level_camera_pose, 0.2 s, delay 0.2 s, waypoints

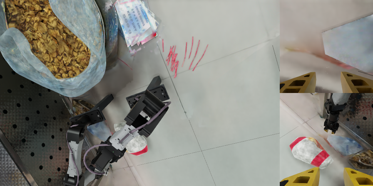R -345 776 -621, -38 59 -71, -92 -14 37, 26. L -534 1206 -912, 1 100 5, -74 -2 67, 28. Camera 1303, -21 92 -33, 97 23 0
R414694095462559429408486537026 L367802022501600505426498567028

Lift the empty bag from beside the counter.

R417696088466556424406480528025 L367811020501600502425499566028
